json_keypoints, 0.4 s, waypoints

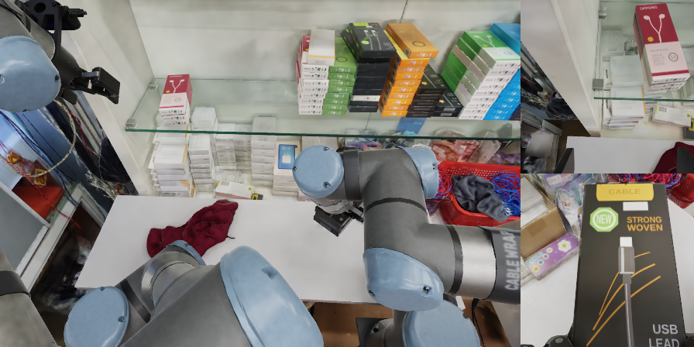R 280 -180 202, 39 -35 -85, -67 -75 0, 69. L 375 371 434, 51 2 -86, 2 -100 0, 88. Camera -119 -6 773, 66 4 -75, 4 -100 -2
{"right": {"points": [233.4, -138.1, 304.8, 309.7, -146.8, 202.3, 250.1, -213.6, 202.7]}, "left": {"points": [314.8, 369.0, 537.8, 376.7, 317.0, 434.1, 374.1, 424.6, 434.4]}}

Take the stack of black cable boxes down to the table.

{"right": {"points": [251.5, -186.0, 159.7, 313.3, -213.4, 57.4, 277.2, -248.8, 57.6]}}
